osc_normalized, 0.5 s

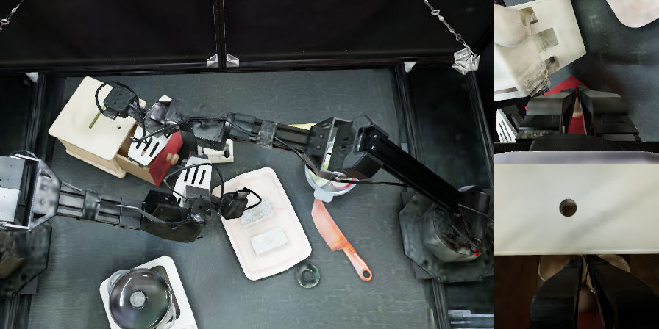R 211 177 53, 16 47 -87, 89 -44 -8, 2. L 156 81 58, 76 8 -64, -63 31 -71, 0. Camera -215 -23 1007, 36 -2 -93, -4 -100 1

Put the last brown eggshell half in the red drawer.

[0.002, -0.008, 0.016, -0.002, 0.000, 0.007, 0.57, 0.000, 0.000, 0.000, 0.000, 0.000, 0.000, 1.00]
